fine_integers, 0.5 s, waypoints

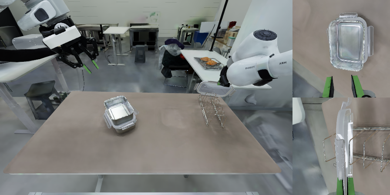R 597 -437 209, 51 -13 -85, -83 20 -53, 4. L 404 218 372, 12 -35 -93, -48 80 -36, 27. Camera -40 22 566, 80 -2 -60, -1 -100 3
59702,-43724,20877,-16859,21550,-6126,412,40440,21787,37195,-7969,29536,-5878,2690

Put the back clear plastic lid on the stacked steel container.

57918,-39842,27656,-18305,19753,-5664,0,40468,21762,37196,-7970,29535,-5876,2671
